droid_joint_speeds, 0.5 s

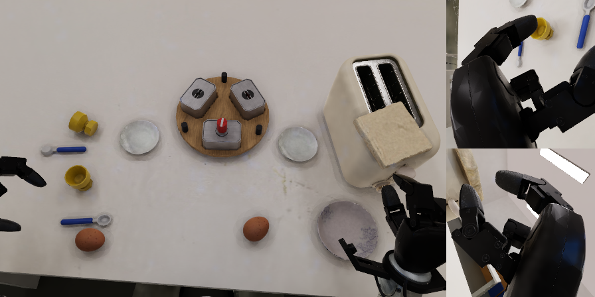R joints 18 -12 -36 -10 -54 -34 -38, 260 -265 172, 98 8 -16, 16 0 99, 29, tips 4 66 131, 3 103 127, -40 44 61. L joints 1 55 36 35 -11 -29 -74, 206 322 135, -14 -73 -67, -96 26 -8, 62, tips -7 -48 133, -8 -121 135, -41 -42 56. Camera 50 -8 677, 45 3 -89, 6 -100 0

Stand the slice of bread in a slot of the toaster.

[-0.06, 0.00, 0.00, 0.09, -0.08, -0.03, -0.15, 0.61, 0.000, 0.000, 0.000, 0.000, 0.002, 0.000, 0.000, 0.000, 0.000, 0.02, 0.02, -0.02, 0.01, -0.03, -0.01, 0.02, 0.27, 0.000, 0.000, 0.000, 0.000, 0.000, 0.000, 0.000, 0.000, 0.000]
